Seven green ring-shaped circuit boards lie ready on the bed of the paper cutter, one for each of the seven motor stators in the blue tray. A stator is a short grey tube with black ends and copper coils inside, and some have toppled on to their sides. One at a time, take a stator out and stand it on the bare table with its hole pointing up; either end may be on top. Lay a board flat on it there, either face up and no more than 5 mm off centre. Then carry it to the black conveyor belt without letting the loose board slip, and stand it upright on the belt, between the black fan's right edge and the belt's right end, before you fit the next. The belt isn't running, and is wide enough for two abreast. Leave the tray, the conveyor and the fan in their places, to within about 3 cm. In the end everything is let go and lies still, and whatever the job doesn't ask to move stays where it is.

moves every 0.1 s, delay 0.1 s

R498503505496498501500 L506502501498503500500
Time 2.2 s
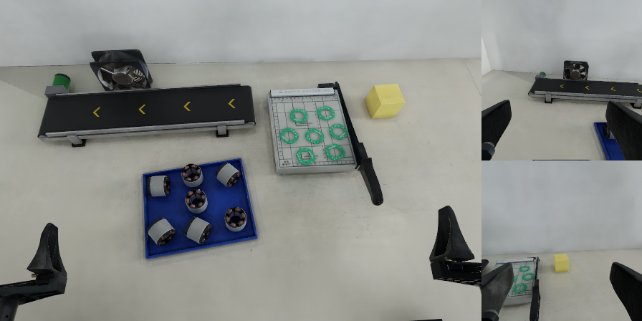C563 R584600278509502600600500491100 L424606273486515598599499515100

R495507509492497502500 L511505502495507500500
R491511517487494503493 L521509504491512500500
R488510522484493504493 L528512505488516499500
R487510526482493504492 L532512506487518500493
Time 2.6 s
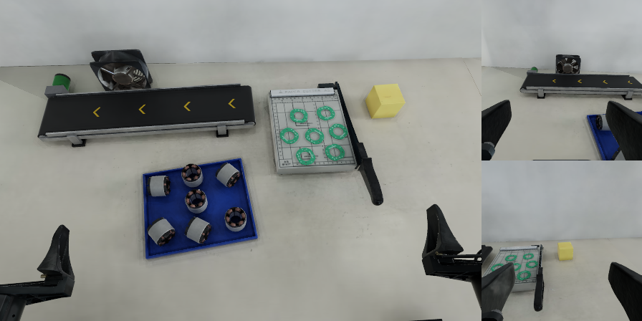C563 R582605281505515599600501495095 L429609274494521598600499506100

R486511527481494504495 L534512506486518501493
R486512528480495504493 L534512506486518502494
R486513529480496504495 L535511506487518502500
R485514529479496504493 L537511507487518503495
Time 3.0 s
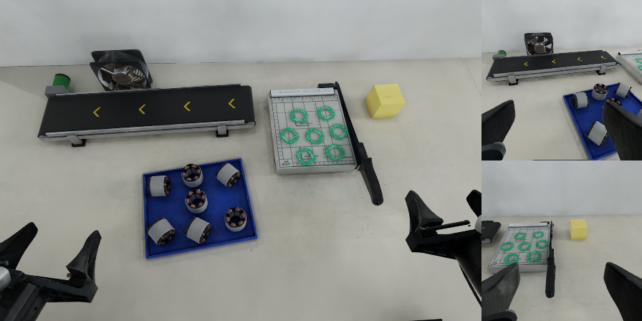C563 R577610290496542591600504502085 L441615276516541590599500483091

R485517529477497503495 L538510508487518503500
R485519528476497502493 L539510508487517504495
R485520528476497501495 L540511509487516505500
R486520527476497500493 L541512509487516506495
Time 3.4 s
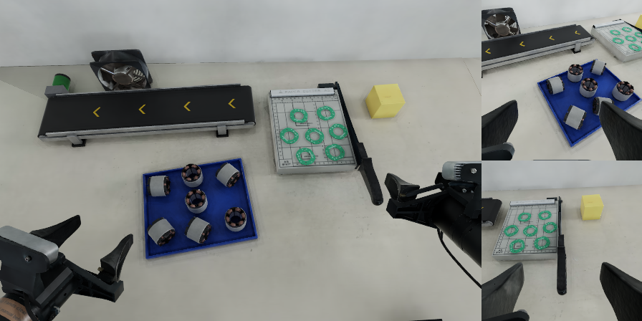C563 R572616300492564576600508504077 L453620278530557577593499464084

R486520527476498499495 L542513509487515506500
R490514517484499499500 L529507507492510504500
R491513516484499499495 L529508506492509504500
R490515519482499499495 L534511507490510506500
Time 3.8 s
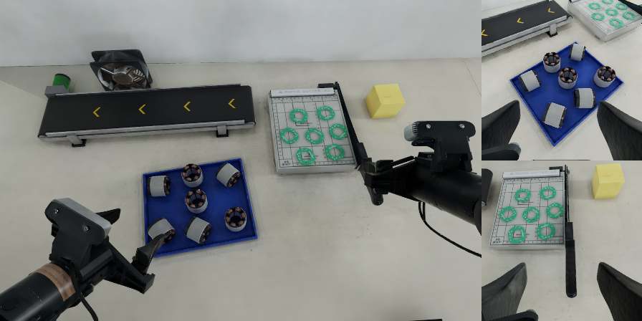C563 R568622306492580559600507504070 L464624280536568564587499451081

R492512517485499499500 L528510506492509505500
R491513517484499499495 L529512505491508507493
R489515518482499499495 L533515504489509509493
R490513515485500499500 L529512504490507507500
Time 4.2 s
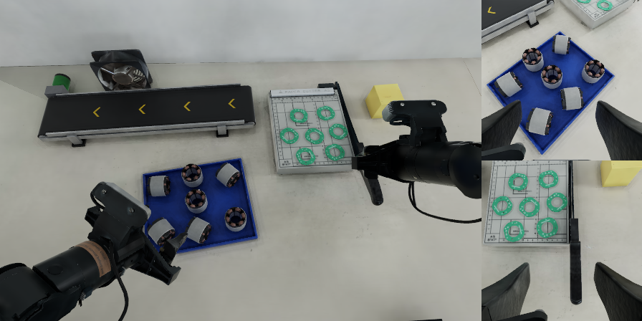C563 R565627313493590543600505505064 L474629282536578551581500442074

R489513516484500499494 L530513505490508508495
R489514517483501498495 L532515504489508509495
R491513515484500498500 L530514503490507509500
R492512512485501498495 L527513502491506508500
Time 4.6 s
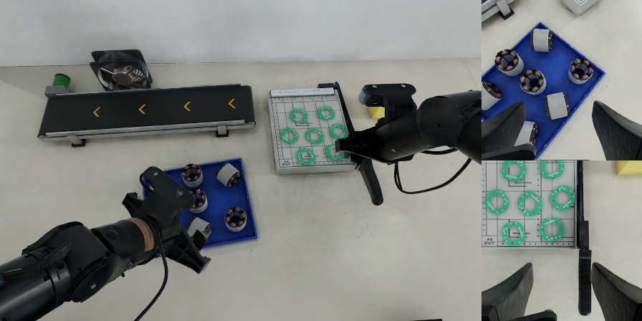C563 R561631319495596527600504504059 L484633285533586538576500435070

R493511511487500498495 L524512502492505508500
R493509510488500498500 L521510502492504507500
R495508508490500498500 L517509501493504506500
R496506506492501499500 L514507501495503505500
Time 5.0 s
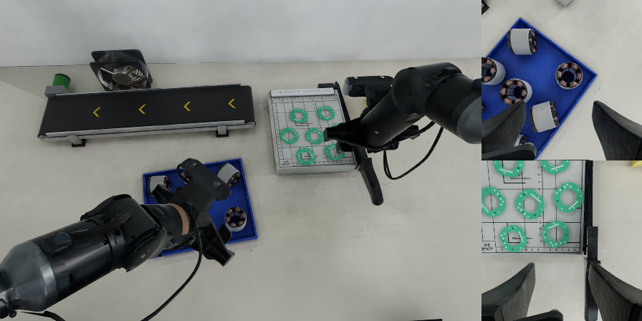C563 R559635323497599514600502503055 L491637286528592529573500432070

R497504504494501499500 L511506500496503504500
R497504504494500499500 L510505499497502503494
R496504504494500499500 L509505499497502503494
R496505504493500498500 L509505499497502503500
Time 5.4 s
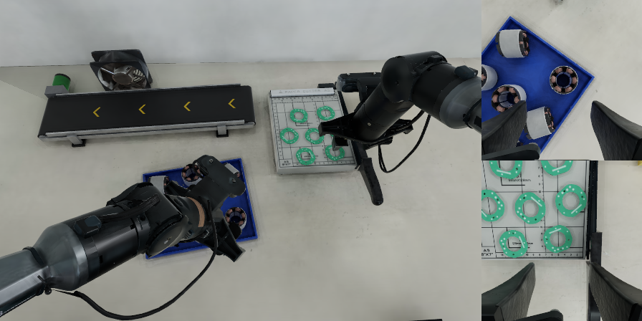C563 R558636325498599510600502503055 L494638287525593526572500430065

R496505504493500498500 L509505500497502503500
R497504504494501499500 L508504500497502503500
R499502502496501499500 L506503499498501502500
L503502498
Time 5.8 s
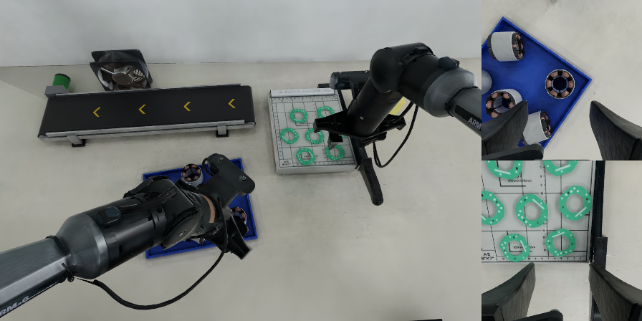C563 R557638327499600504600501503055 L496639287523594523571500429064

L502502498
L502501499
L501501499
hold
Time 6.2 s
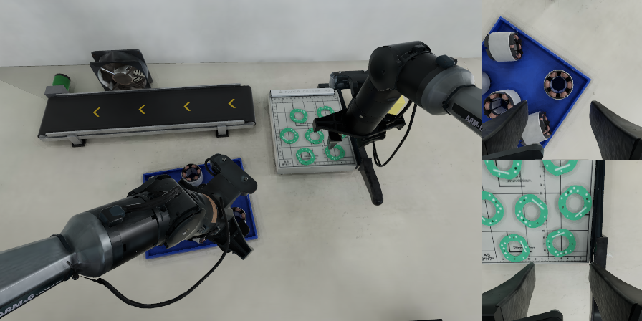C563 R557638327500600503600500502055 L496639287523595522570500429064

hold
hold
hold
L503507502
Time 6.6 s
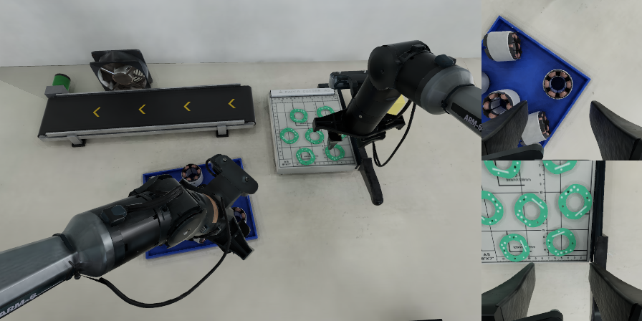C563 R557638327500600502600500502055 L496639287523595522570500429064

L504514505
L506519508
L508519510
R500508502 L506514509
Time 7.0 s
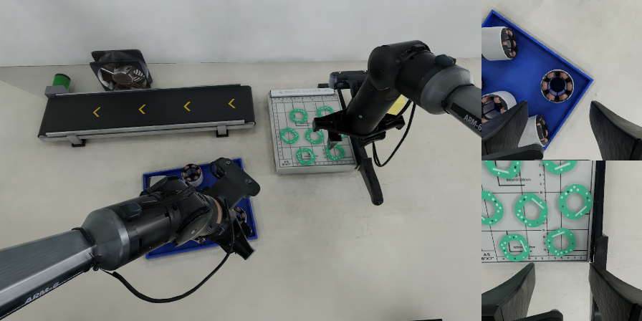C563 R557638327500600502600500502055 L497646288521596521570500429064

R499516504 L505508507
R499528507 L504508507
R499537510 L505510507
R499533507 L506517508
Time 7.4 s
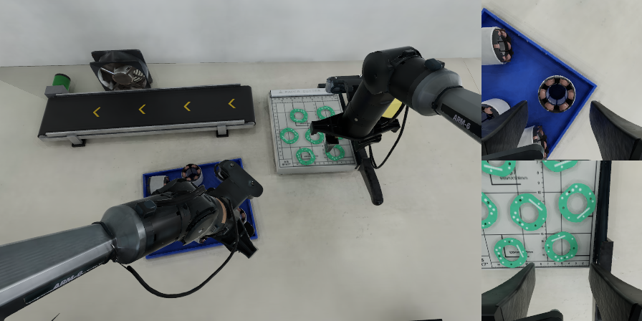C563 R556645328500600501600500502055 L499649289521595521570500428064

R500525504 L507521509
R500516502 L507518509
R500511501 L506514508
R500508500 L504506507
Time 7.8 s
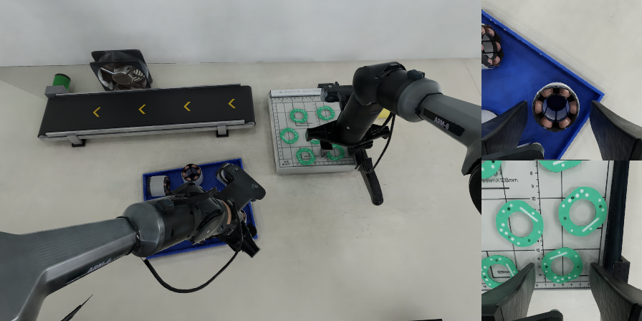C563 R556651329500600501600500502054 L500656290521596520570500428064

R500505499 L503502506
R500504499 L502499505
R500504499 L501498504
R500504500 L501498504
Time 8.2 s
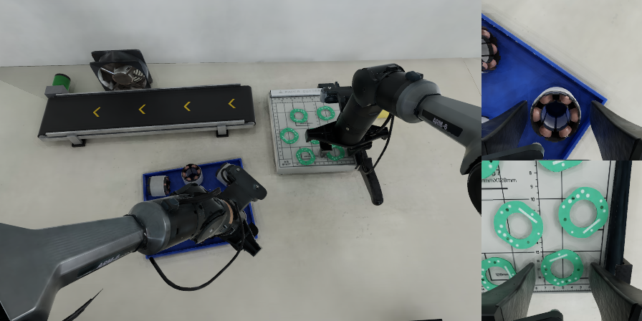C563 R556651329500600501600500502054 L501657291522595521570500428064

R500504499 L501498504
R500504499 L501499503
R500503500
R500503500499499500481 L500499501500499500473
R500503500499499500481 L500500500500499500473
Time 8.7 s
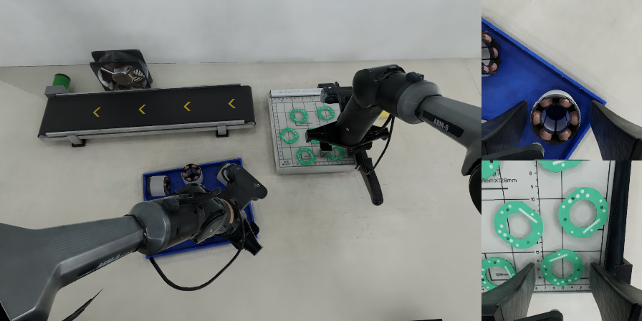C563 R555651329500600503600500503045 L501657291523595522570500428051

R501503499499500500491 L499500500500499500487
R503503499499500500494 L499500500499500500493
R503503499499500500494 L499500499499500500493
R502503499499500500494 L500500499500500500493
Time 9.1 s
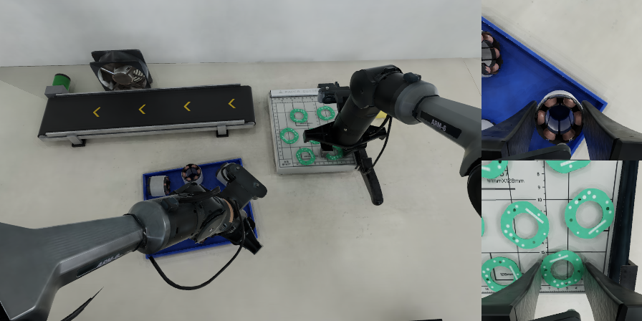C563 R555651329500600503600500503042 L501657292523595522570499429045

R502493499499501500504 L500494499
R502483499 L499487499
R502474499 L499473500
R501466500 L500458501
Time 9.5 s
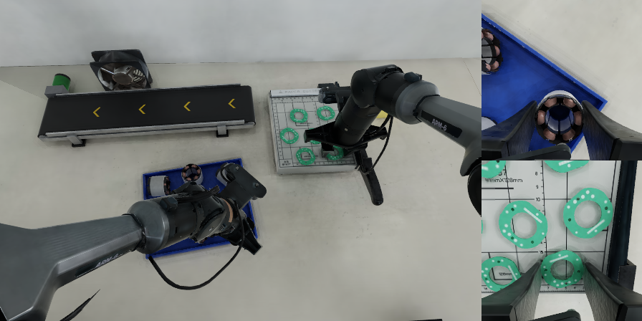C563 R556651329500600501600500503042 L500656291522595521570499429045

R499469502 L502461503
R498474503 L502471503
R497479504 L501481502
R497481504503500500500 L501484501
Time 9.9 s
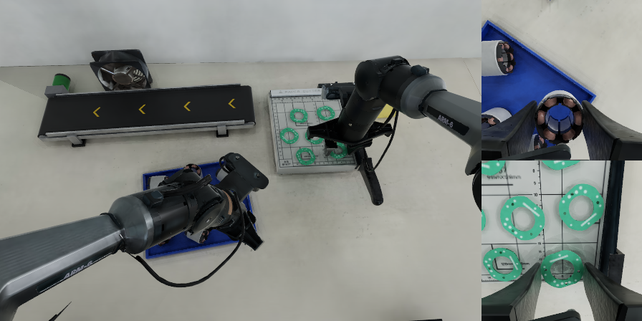C563 R556648328501600499600499502042 L501646291521596520570499429045

R497481504503500500500 L502486502
R497481504503500500500 L502488503
R498485503 L502490503
R498491502 L502491502
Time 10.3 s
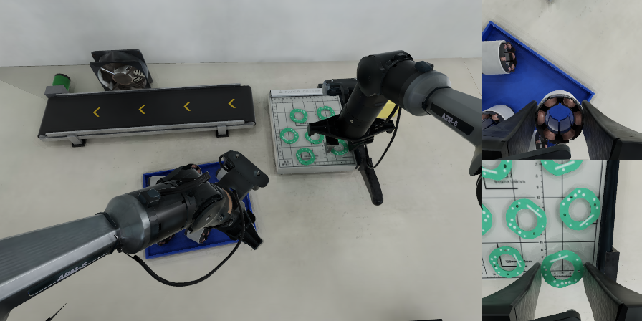C563 R556644329500600500600500503042 L500645291521596520570499429045

R498496501 L502491502
L502491503
L502493503
L502496501
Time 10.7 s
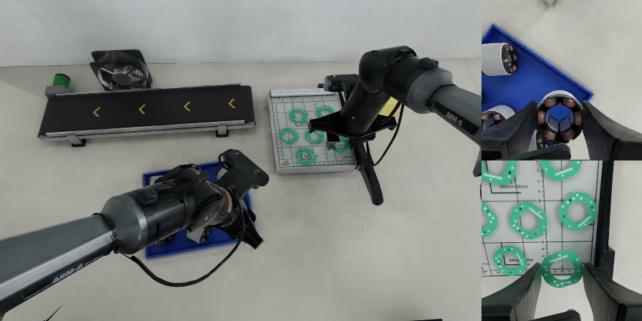C563 R556643329500600501600500502042 L501643291522595521570499429045

hold
hold
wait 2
L506502495500503500490
L512503489500505500490
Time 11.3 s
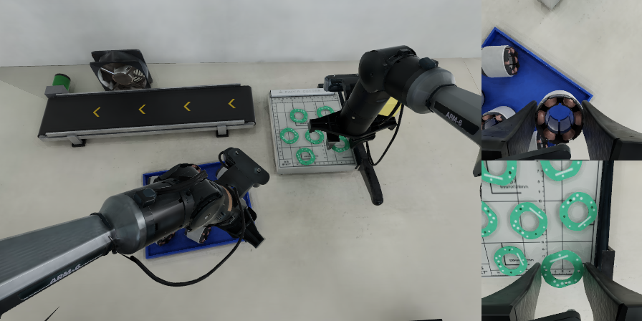C563 R556643329500600502600499502042 L501643291522595521571499429045

L522505480500509500490
L529508473500512500490
L533511470500513500490
L534513470500513500490
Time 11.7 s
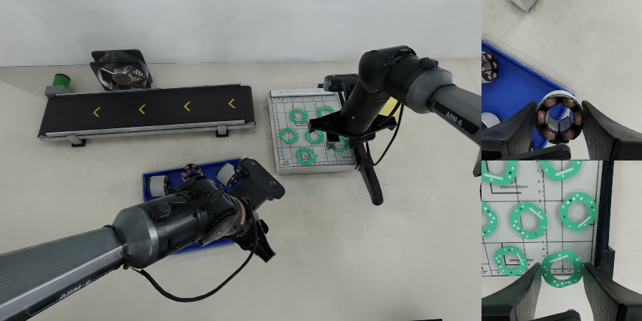C563 R556643329500600502600499502042 L509644284525595519562499422045

L534513470500513500490
L534512471500513500490
L525510479500509500490
L525512479500509500490
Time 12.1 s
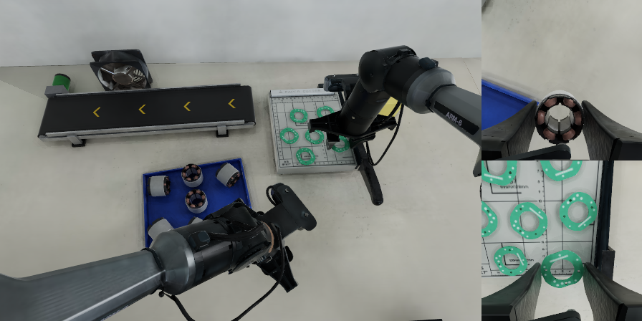C563 R556643329500600502600499502042 L519646275527595515552499414044

L528515476500509500490
L527515477500509500490
L522519481500508500490
L516523486501506500490
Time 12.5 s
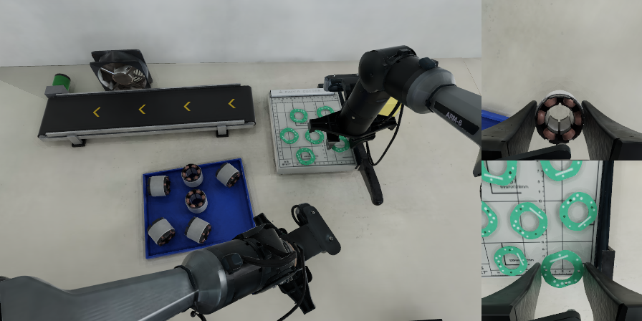C563 R556643329500600502600499502042 L527650269528595512544499410044

L510522491501504500490
L506519495
L503515498
L501514498
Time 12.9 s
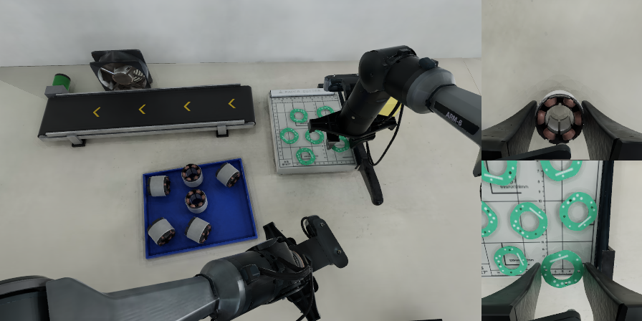C563 R556643329500600502600499502042 L529655267528595512541500409044

L500512498
L499510497
L498508497
L498508497
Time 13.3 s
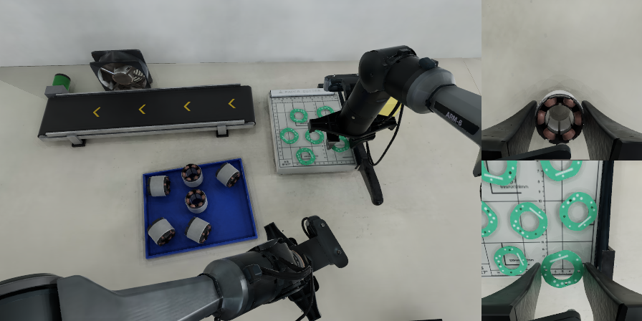C563 R556643329500600502600499502042 L530656268529595513541500409044

L498508497499500501514
L498508497499500501514
L498507497499500501509
L497507497
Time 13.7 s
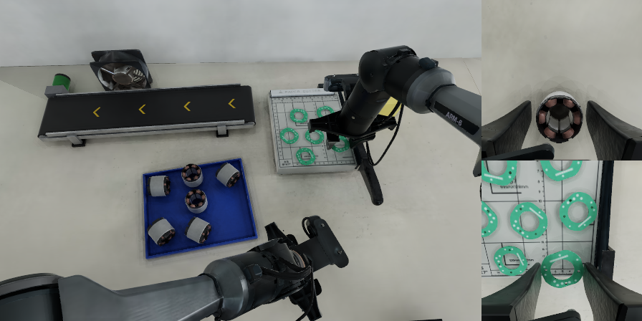C563 R556643329500600502600499502042 L531656268530595513541500409057

L496506497
L497504498
R497500492 L497495498500500499500
R494500484500502500500 L496487498
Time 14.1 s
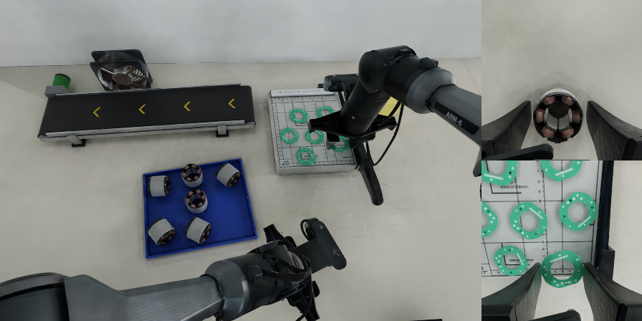C563 R556643329500600501600499502042 L529658267528595512541500409057

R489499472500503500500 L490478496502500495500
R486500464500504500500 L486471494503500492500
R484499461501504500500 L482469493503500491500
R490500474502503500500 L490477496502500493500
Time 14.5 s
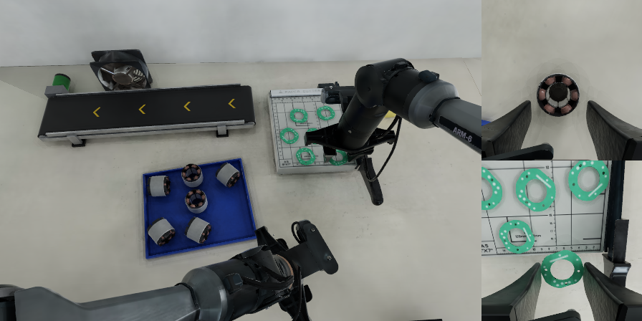C563 R552642317501600500600499499040 L524652264533593514541499409057

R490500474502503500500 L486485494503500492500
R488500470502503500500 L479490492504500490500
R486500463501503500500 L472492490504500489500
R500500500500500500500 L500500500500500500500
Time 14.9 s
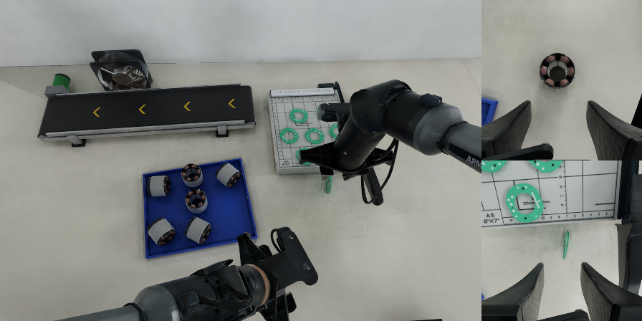C563 R549641307502600501600498496036 L517649261540590517541499409057

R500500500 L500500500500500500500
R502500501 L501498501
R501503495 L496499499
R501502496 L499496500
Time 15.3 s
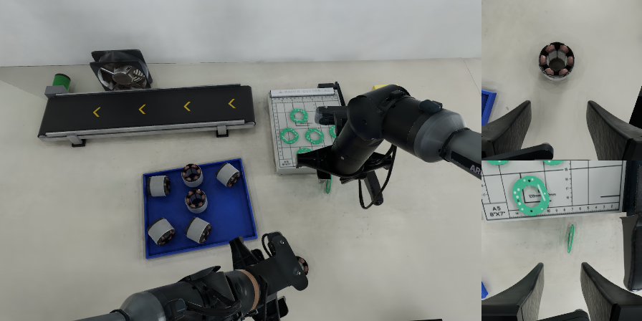C563 R548640308501600502600499496036 L517650260539591516541498409057

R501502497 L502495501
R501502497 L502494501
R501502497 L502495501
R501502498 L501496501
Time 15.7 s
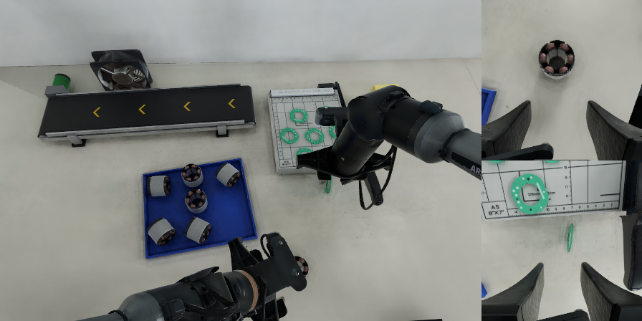C563 R548641307502600501600498496036 L517650261540590516541498409057

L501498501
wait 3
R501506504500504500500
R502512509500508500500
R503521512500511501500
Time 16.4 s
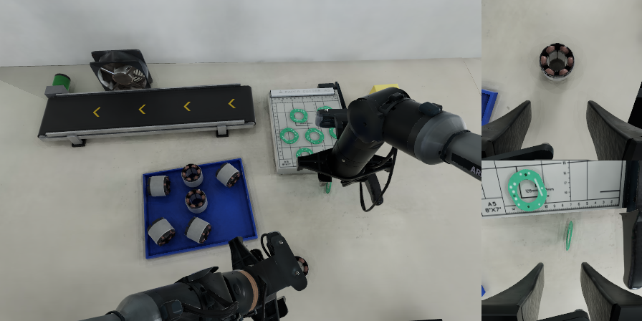C563 R548642307502600501600498494036 L517649261540590517541498409057

R503525514501512501500
R503520513501510501500
R502519509501507501500
R501518505500505501500
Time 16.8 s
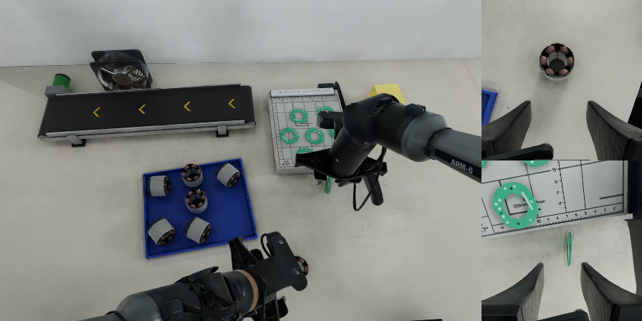C563 R549647310502600501599498486036 L517649261540590517541498409057

R501517504500504500500
R498514502499503500500
R495510502
R496507502
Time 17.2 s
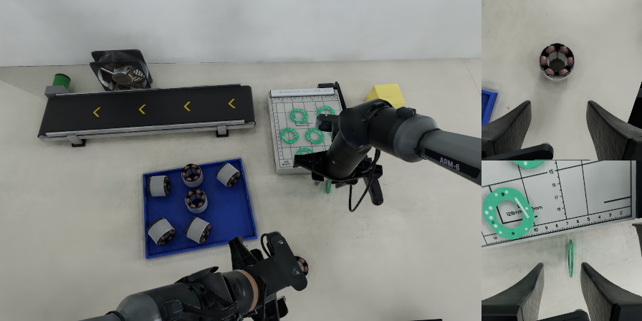C563 R549652311502600501599498483036 L517649261540590517541498409057

R494505503
R492503505
R490502505
R491502506
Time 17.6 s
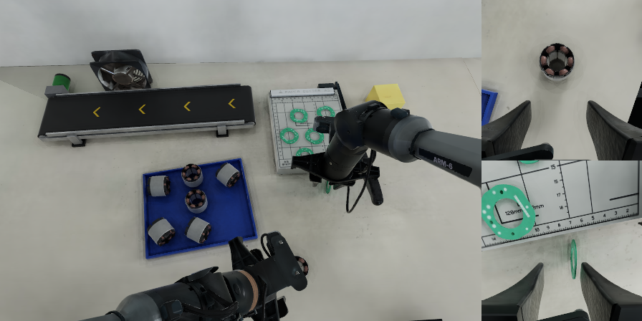C563 R547652311502600501598498483036 L517649261540590517541498409057

R494502504
R496502503
R498502503
R498502503
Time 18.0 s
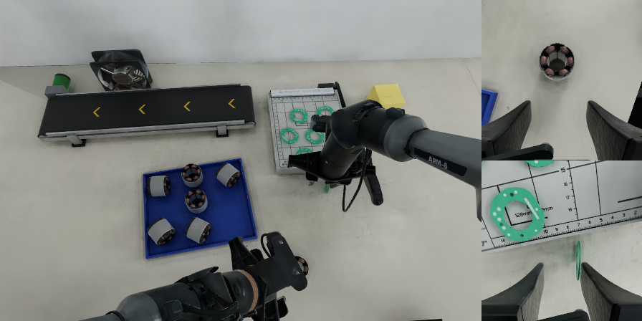C563 R546652311502600501598498483036 L517649261540590517541498409057

R498502503
R498502502
R499502501
hold
hold
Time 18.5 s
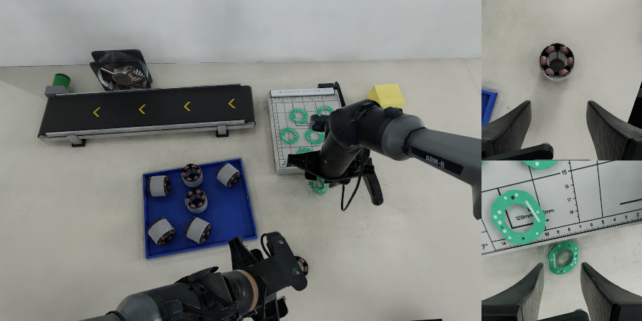C563 R546653312502600501598498482036 L517649261540590517541498409057

hold
hold
hold
R499502500500496500514
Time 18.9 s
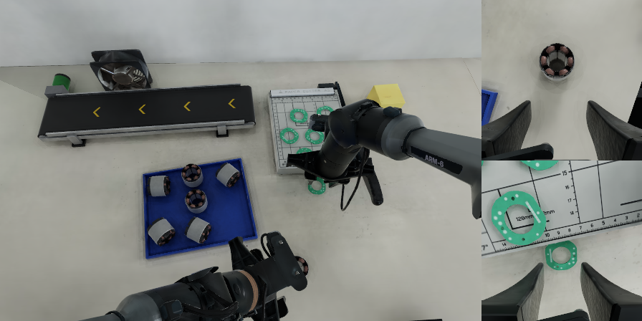C563 R546653312502600501598498482036 L517649261540590517541498409057

R499505500500492501505
R500513500501488501505
R500520502501486500500
R501520500500490500500
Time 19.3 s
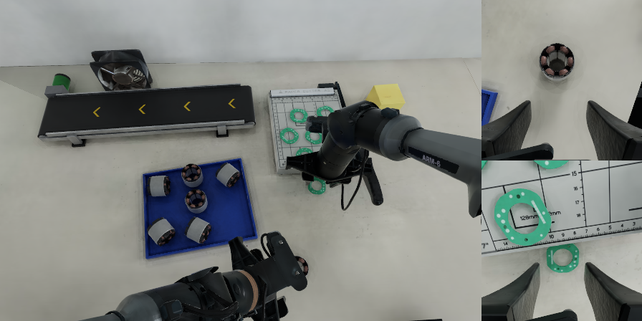C563 R546656313501600502600499492047 L517649261540590517541498409057

R501517499500494500500
R501513498
R501511498
R501508497
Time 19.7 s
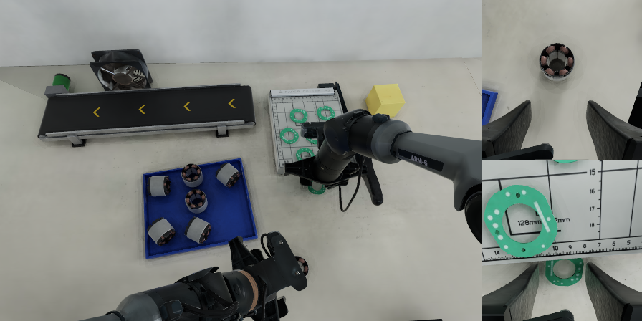C563 R546660313501600502600499496047 L517649261540590517541498409057

R502505497
R502504497
R502504497
R501504497
R501504497
R501504497
R501504497
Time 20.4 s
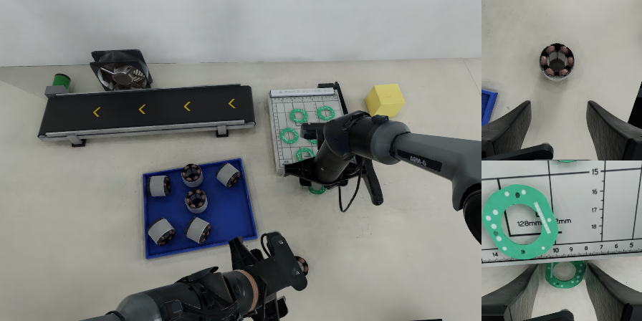C563 R546660313501600503600499497047 L517649261540590517541498409057

R501504497499500500487
R501504497499500500487
R502504497498500499493
R504503496
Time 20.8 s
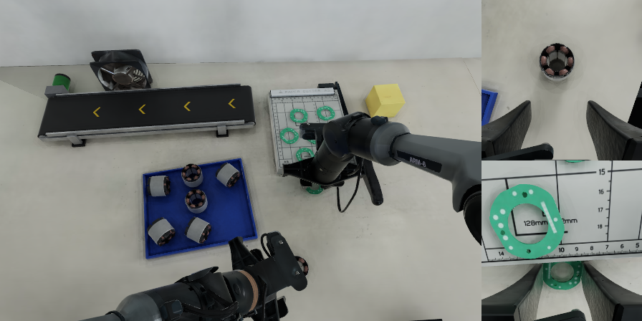C563 R545660313500600503600500497039 L517649261540590517541498409057

R504503496
R503503497
R503493497498500499506
R503484497
R503475498
R502467500
R499469506
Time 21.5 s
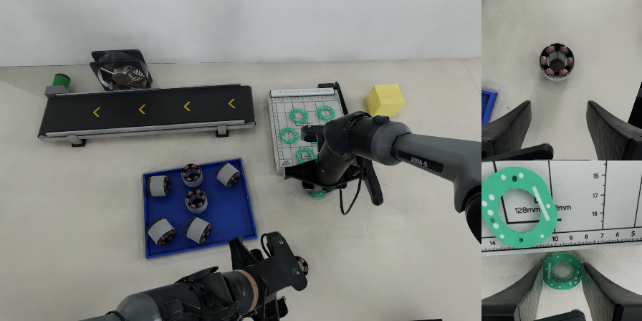C563 R546658310502600498600498497039 L517649261540590517541498409057

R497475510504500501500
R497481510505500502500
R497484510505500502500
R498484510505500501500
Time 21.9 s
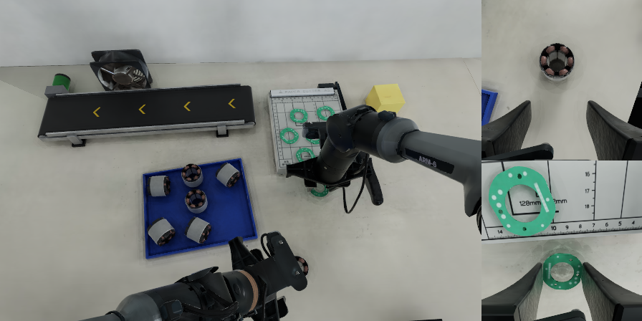C563 R546656310502600498600498497039 L517649261540590517541498409057

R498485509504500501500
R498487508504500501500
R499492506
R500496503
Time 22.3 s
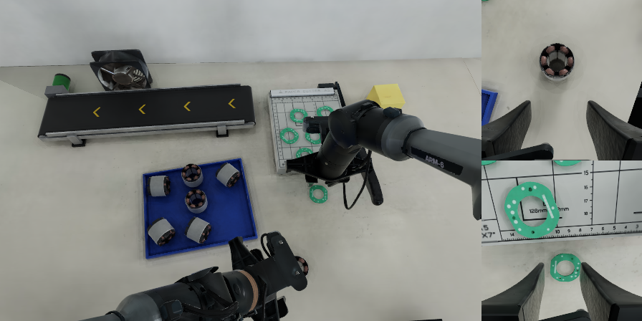C563 R545652312501600502600500497035 L517649261540590517541498409057

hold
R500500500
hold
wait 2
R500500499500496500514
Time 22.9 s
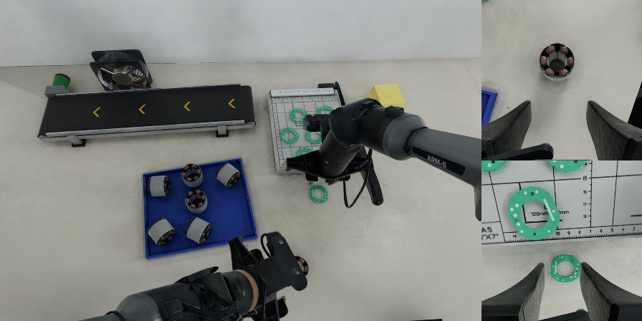C563 R545652312501600502600499497035 L517649261540590517541498409057

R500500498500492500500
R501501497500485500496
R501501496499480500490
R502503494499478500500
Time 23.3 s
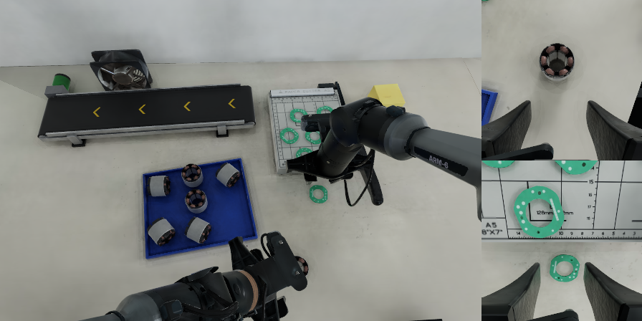C563 R545651313500600503600499507041 L517649261540590517541498409057

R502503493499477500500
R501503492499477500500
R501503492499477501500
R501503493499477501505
